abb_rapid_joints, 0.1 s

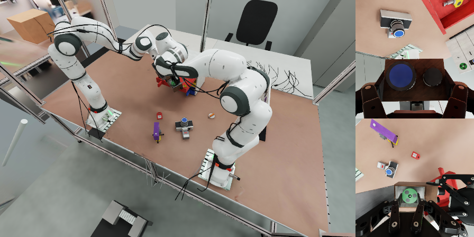R joints 44 -2 22 -107 -15 107 -75, 274 -35 371, 23 -8 -97, 56 82 7, 48. L joints -20 -6 -23 -126 -60 124 -58, 310 15 355, -27 -69 -67, 79 -56 26, 73. Camera -466 -403 1069, 53 25 -81, 43 -90 0
T_ROB_R: MoveAbsJ [44.2,-1.6,22.4,-107.5,-14.5,106.9,-74.7], vmax, fine, tool0;
T_ROB_R: g_MoveTo 47.6;
T_ROB_L: MoveAbsJ [-20.2,-6.4,-22.8,-125.9,-60.0,123.9,-57.9], vmax, fine, tool0;
T_ROB_L: g_MoveTo 73.2;

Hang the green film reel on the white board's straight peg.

T_ROB_R: MoveAbsJ [44.7,-1.5,23.1,-102.1,-14.2,101.5,-74.9], vmax, fine, tool0;
T_ROB_R: g_MoveTo 7.8;
T_ROB_L: MoveAbsJ [-20.1,-6.3,-22.7,-125.9,-60.2,124.0,-57.8], vmax, fine, tool0;
T_ROB_L: g_MoveTo 32.9;
